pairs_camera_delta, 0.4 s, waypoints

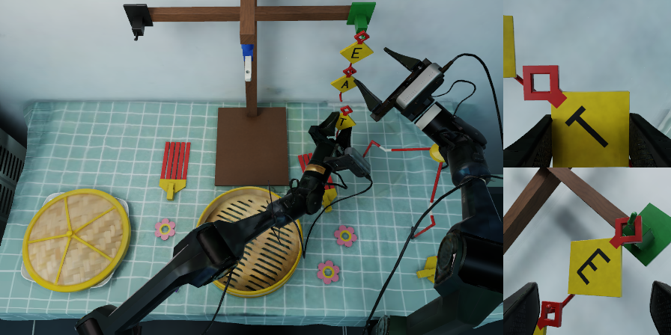R 243 -196 746, -66 -71 24, 59 -69 -42, 73. L 217 -109 916, 44 -85 29, 66 53 54, 47. Camera 949, -1 -41 -91

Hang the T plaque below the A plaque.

R: position x=+0 y=+0 z=+0 grip=+1 | L: position x=-9 y=-10 z=+2 rotation rx=-0.1 ry=-0.4 rz=-1.6 grip=-11
